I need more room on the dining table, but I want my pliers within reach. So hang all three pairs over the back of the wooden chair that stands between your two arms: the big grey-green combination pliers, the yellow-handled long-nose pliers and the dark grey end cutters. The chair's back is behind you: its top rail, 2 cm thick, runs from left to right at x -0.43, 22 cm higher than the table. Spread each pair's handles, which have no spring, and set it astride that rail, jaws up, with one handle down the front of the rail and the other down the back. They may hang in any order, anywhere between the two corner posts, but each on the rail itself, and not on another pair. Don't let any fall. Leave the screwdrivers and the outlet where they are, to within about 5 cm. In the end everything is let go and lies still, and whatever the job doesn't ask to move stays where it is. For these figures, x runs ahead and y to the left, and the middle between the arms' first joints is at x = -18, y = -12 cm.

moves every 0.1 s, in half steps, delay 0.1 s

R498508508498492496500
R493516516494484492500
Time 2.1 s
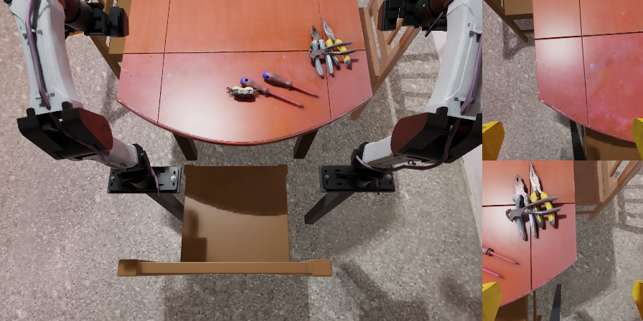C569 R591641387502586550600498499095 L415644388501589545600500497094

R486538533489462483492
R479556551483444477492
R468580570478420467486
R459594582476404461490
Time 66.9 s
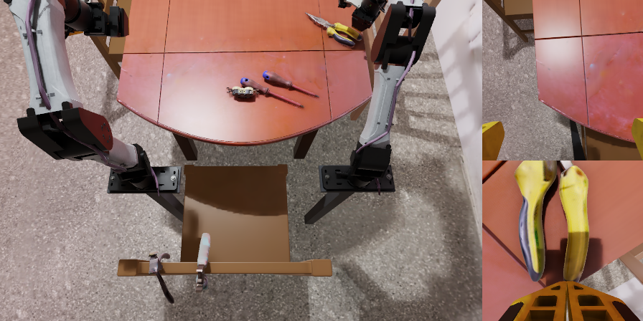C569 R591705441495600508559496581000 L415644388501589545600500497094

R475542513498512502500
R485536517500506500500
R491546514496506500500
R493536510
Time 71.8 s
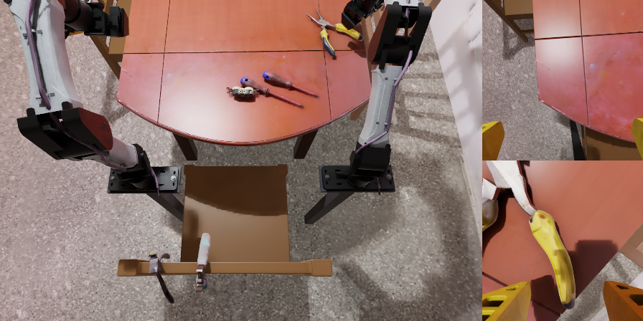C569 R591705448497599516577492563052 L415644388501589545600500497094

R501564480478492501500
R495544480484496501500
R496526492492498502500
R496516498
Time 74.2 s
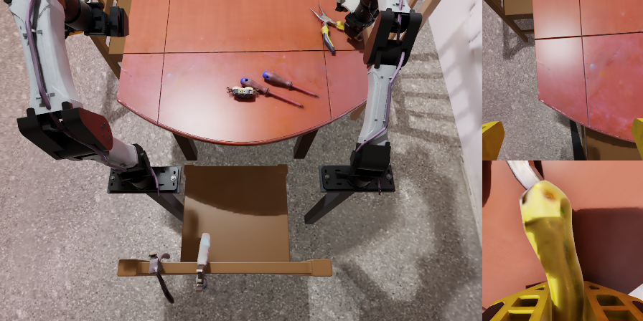C569 R591716446495600504575501566019 L415644388501589545600500497094

R504486498
R502476496502500498490
R498450492504500498490
R495424488506498498490
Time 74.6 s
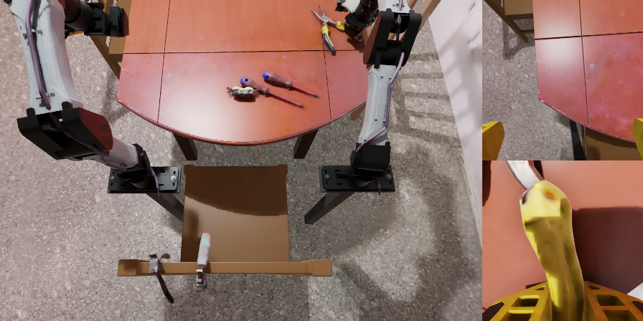C569 R591716446495600504575501566019 L415644388501589545600500497094

R475394477512494501490
R456366469518490501490
R416346463530482502490
R384340469542474504490
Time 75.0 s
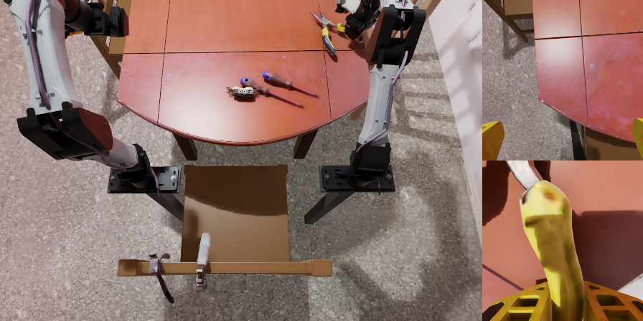C569 R589710440495600501574503567019 L415644388501589545600500497094

R356352458546468509490
R347366451547464513490
R347376441549464517490
R352378433549462521490
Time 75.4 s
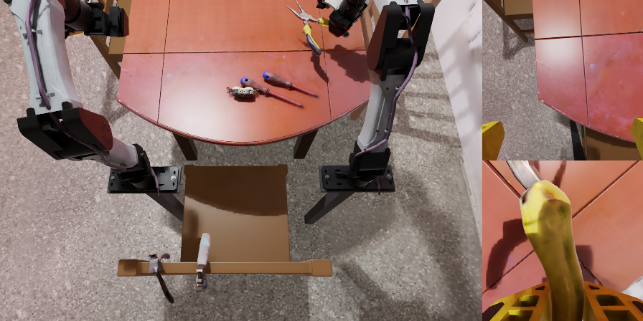C569 R565692426492599514559493580019 L415644388501589545600500497094

R356372428551462525490
R360368422552460529490
R365368412550458531490
R367370402548458535490
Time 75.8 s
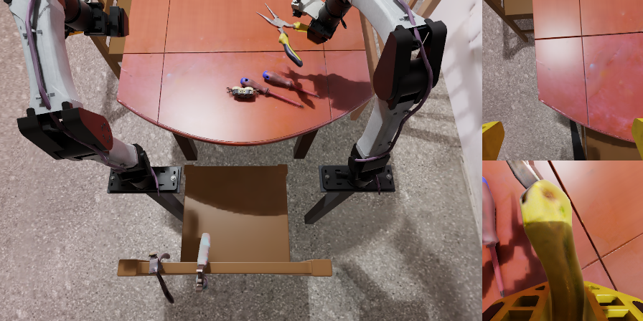C569 R544678410480594528542482589019 L415644388501589545600500497094

R372370396546454537490
R376372389546454541490
R385370383543450545490
R389370377543448547490
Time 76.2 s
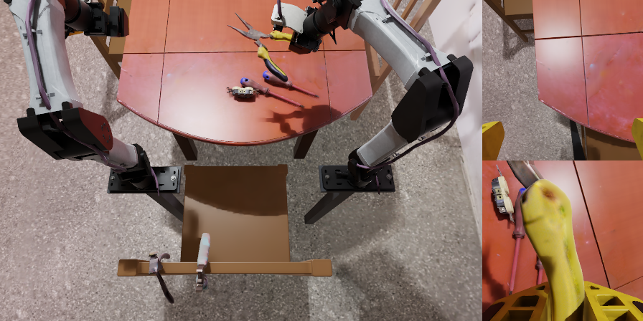C569 R528665394463586535524472593019 L415644388501589545600500497094

R391366373541446550490
R394366368541444552490
R398366364537442556490
R404364360535440560490
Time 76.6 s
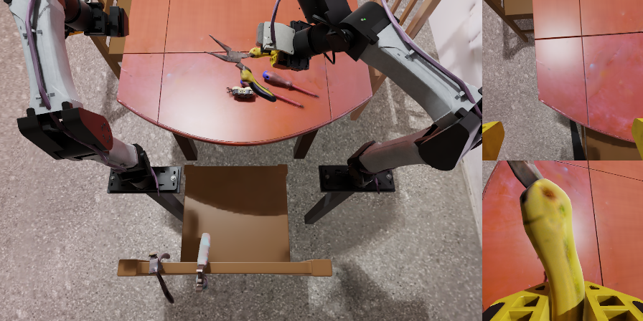C569 R513651372439573533502461592019 L415644388501589545600500497094

R408362354532438564490
R413360349530436568490
R419358341526434572490
R427354337524434574490
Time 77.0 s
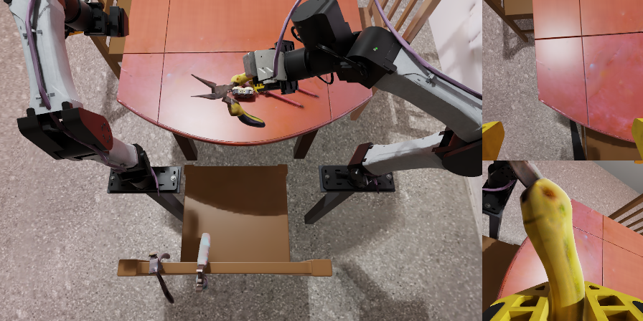C569 R499639348418555515482450585019 L415644388501589545600500497094

R438352334520434575490
R448348329515434579490
R464354326508440577490
R478362322502446572490
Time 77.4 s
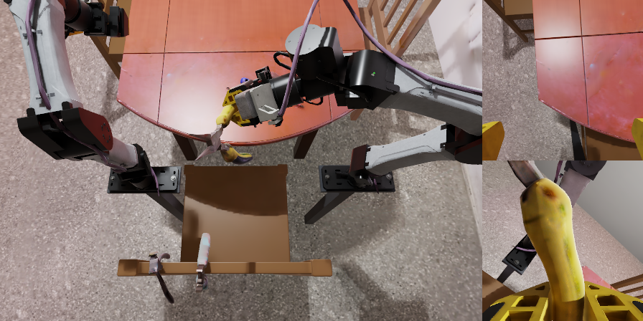C569 R488628321408536486466440572019 L415644388501589545600500497094

R492380325490462562490
R498396332481478551490
R501422348470496538490
R500438362462510528490
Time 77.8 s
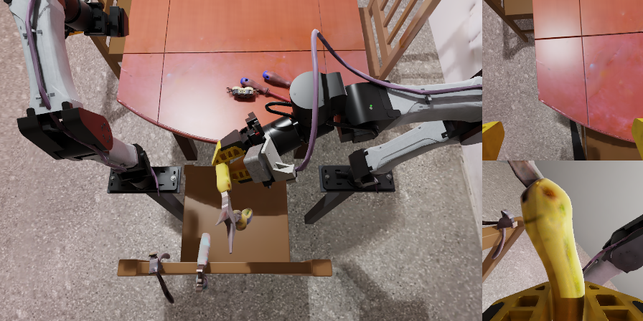C569 R487621284412520457455435562019 L415644388501589545600500497094

R501456386457520524490
R500466404453524521490
R499482440453526519490
R498490464453524521490
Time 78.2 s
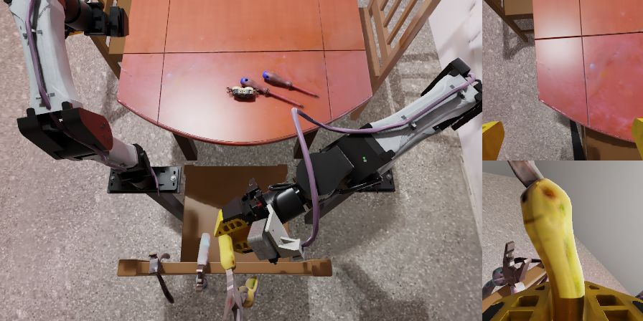C569 R488629262413520455453441566019 L415644388501589545600500497094

R498496492455522523490
R500498504456518526490
R501496514460514526490
R503490518460510528490
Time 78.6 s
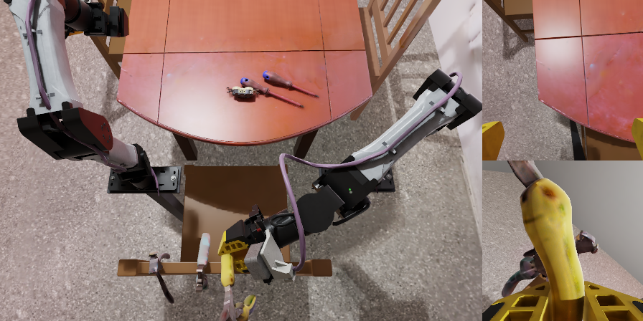C569 R488646258410522461456446572019 L415644388501589545600500497094

R509484525461508524490
R510480531461508518490
R514476537459508512490
R520486537462506504490
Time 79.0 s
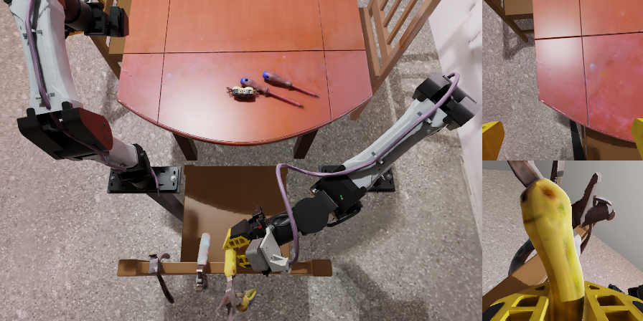C569 R489658261409522464458451577019 L415644388501589545600500497094

R522496533464504502490
R518500527464502502490
R513504521465504508490
R507502514465504512490
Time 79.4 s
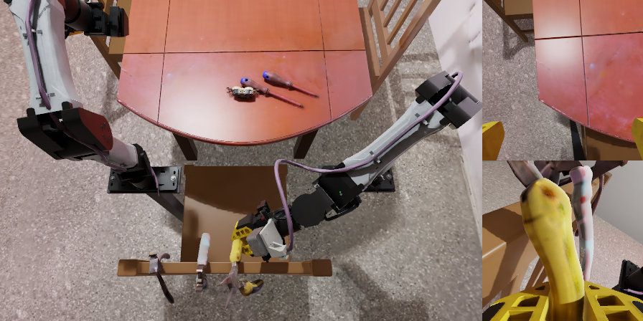C569 R493673268412532466455461581019 L415644388501589545600500497094

R502488504465504518490
R500492500467504518490
R500498502473504514490
R502502504479504511490
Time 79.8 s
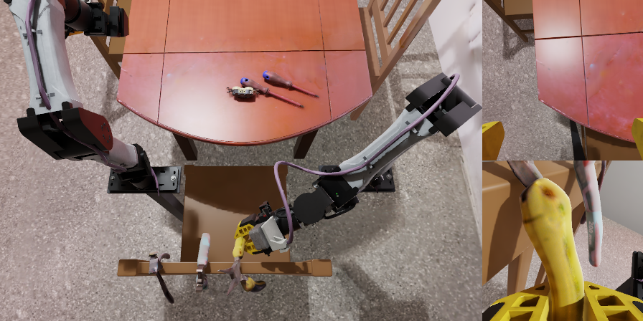C569 R493676268410526464457469585019 L415644388501589545600500497094

R504502504486502507490
R506502506488502505490
R506502506492502504490
R506500508494504504490
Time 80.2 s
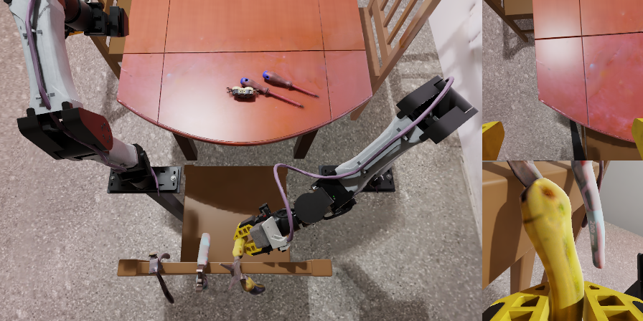C569 R493677267410521462458473587019 L415644388501589545600500497094

R508500508496504504490
R507500510
R505500510
R505500510
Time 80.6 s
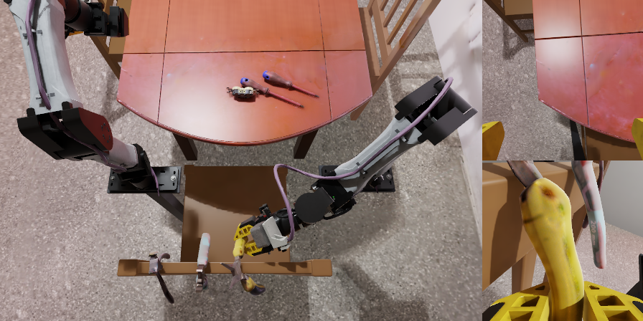C569 R493677267410520462457474587019 L415644388501589545600500497094

R504500508
R502500508
R502500508
R502500508
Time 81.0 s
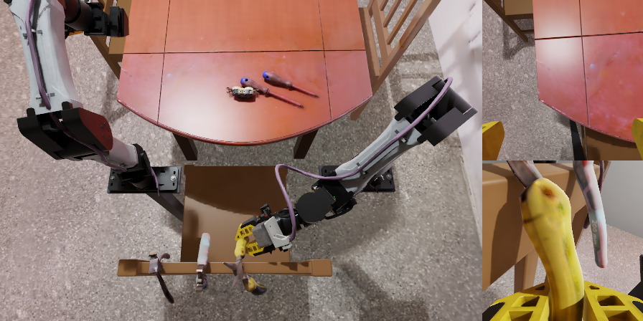C569 R494677267410519461457474587019 L415644388501589545600500497094

R500500508500504500514
R500500508500504498505
R500500508
R496486500
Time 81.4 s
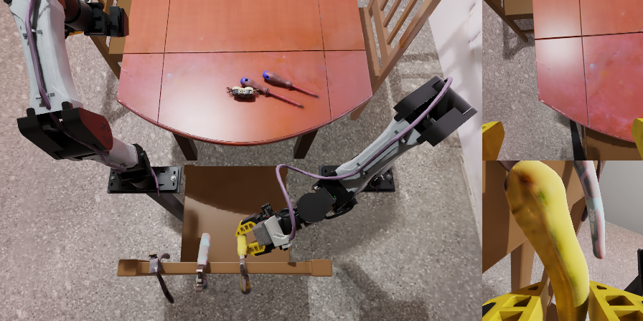C569 R494679268409522464459474587025 L415644388501589545600500497094

R496478494496496506500
R496480492496496506500
R496482492498496506500
R498482492498496506500
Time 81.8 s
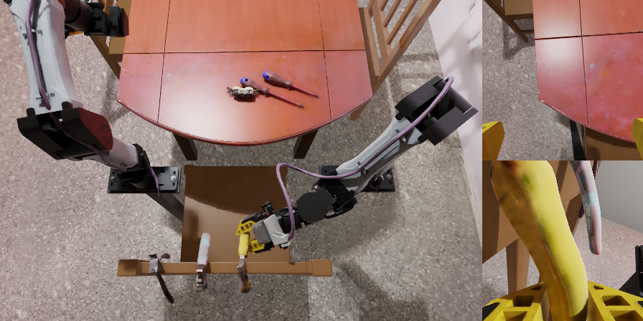C569 R494679269409523465460474588024 L415644388501589545600500497094

R498482494498496506500
R498482494498496506508
R500484494498498506508
R502488496498498504511
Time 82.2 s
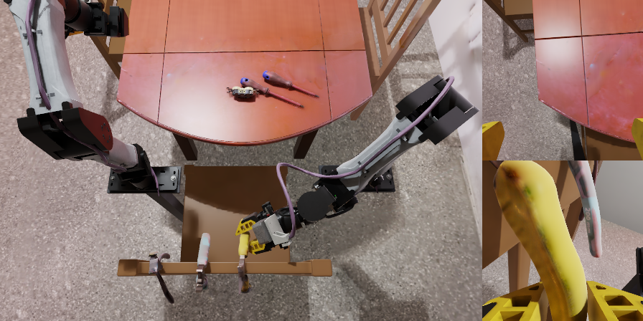C569 R494678269409521464459475588028 L415644388501589545600500497094

R504492498500500502507
R512494503500498502500
R518496505500498502500
R531500512500498504500
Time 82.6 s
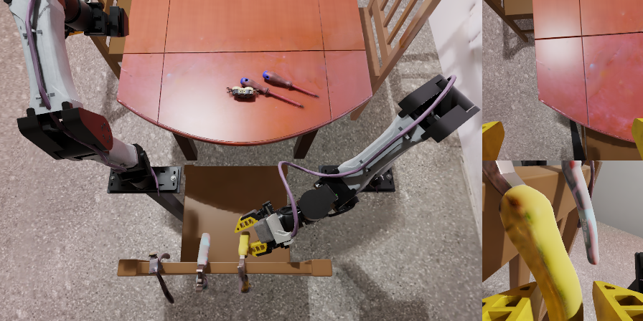C569 R494675269409518463460476588037 L415644388501589545600500497094

R547512517500496502500
R557518523500496502500
R563516522498494504500
R547502525
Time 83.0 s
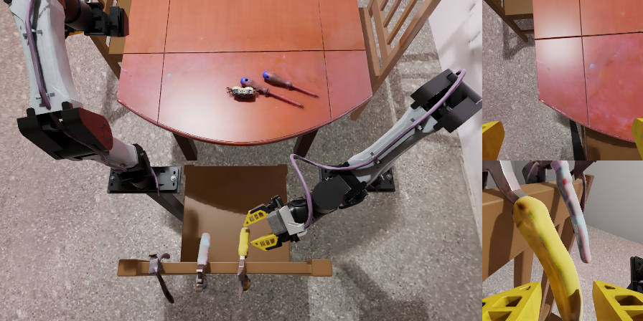C569 R502671272408511461460477589037 L415644388501589545600500497094

R530494530
R521474545506498492500
R518468561511498487500
R519474555513498485500
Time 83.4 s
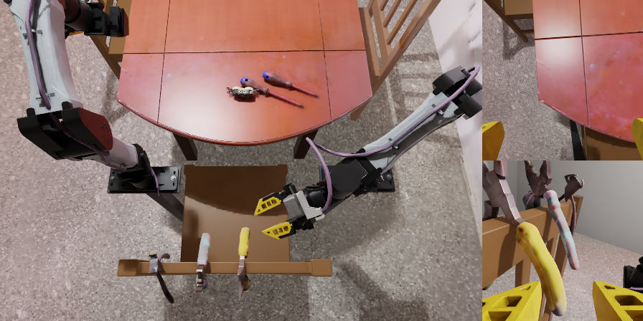C569 R506661280408502461462478590037 L415644388501589545600500497094

R518492539513494481500
R513534513515492477500
R504560498516492473500
R502556492511494479500
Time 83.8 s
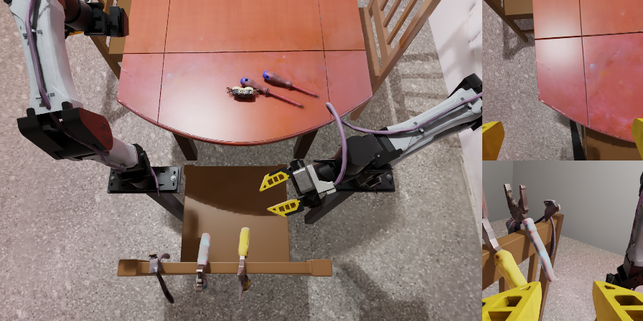C569 R508653286408502461462477590037 L415644388501589545600500497094

R502540494509496484500
R500530498507498488500
R500528498507498488500
R498522500504500492500
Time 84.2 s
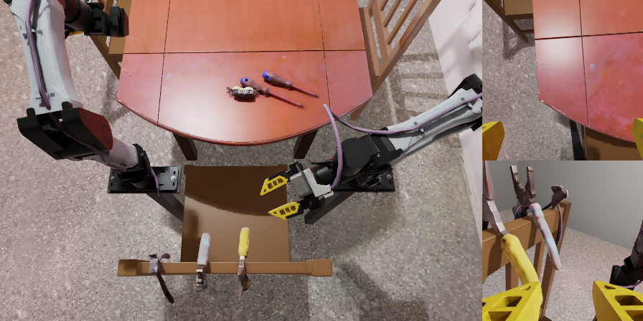C569 R508657285409508459458477588037 L415644388501589545600500497094

R498514500504500494500
R498506500
hold
R500496502
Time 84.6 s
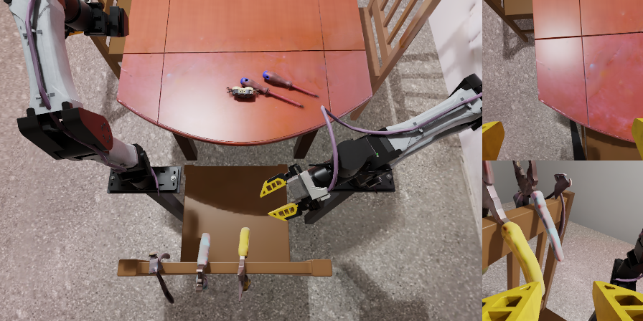C569 R508659285410512459457477587037 L415644388501589545600500497094

R500494502
R500494500
R500494500
R500496500
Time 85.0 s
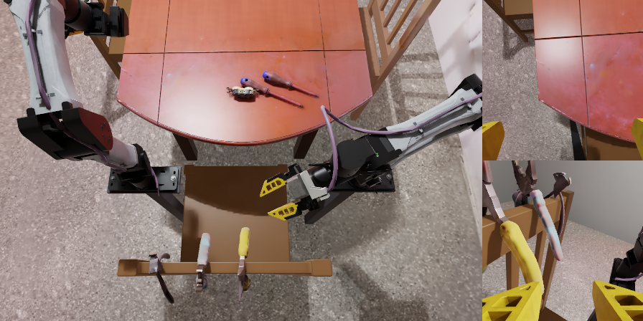C569 R508659285409512459458476587037 L415644388501589545600500497094

hold
hold
hold
hold
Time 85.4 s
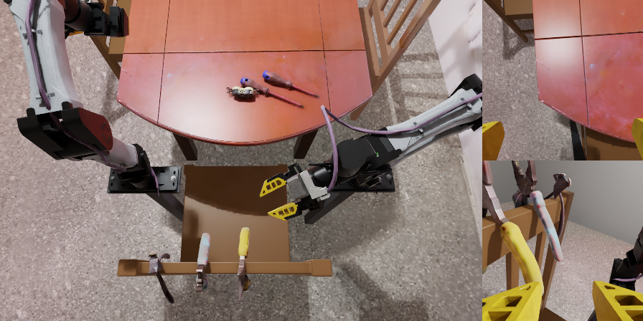C569 R508659285409512459458476587037 L415644388501589545600500497094

hold
hold
hold
hold
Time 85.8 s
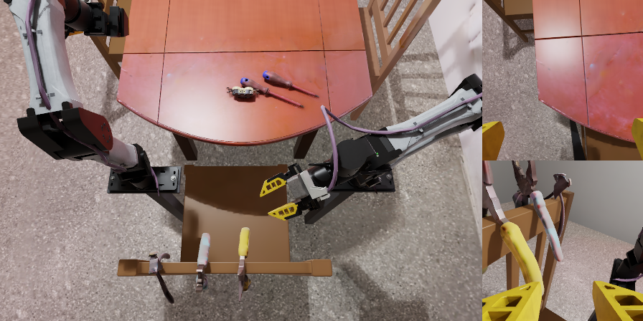C569 R508659285409512459458476587037 L415644388501589545600500497094

hold
hold
hold
hold
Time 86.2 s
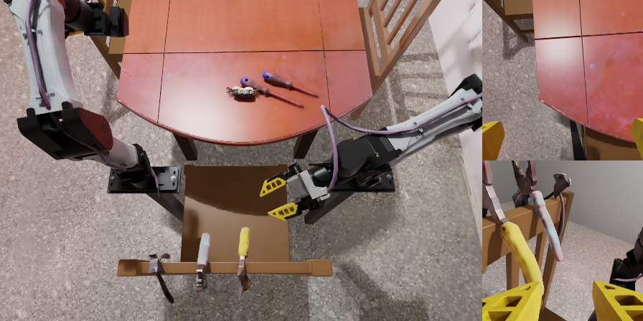C569 R508659285409512459458476587037 L415644388501589545600500497094

done
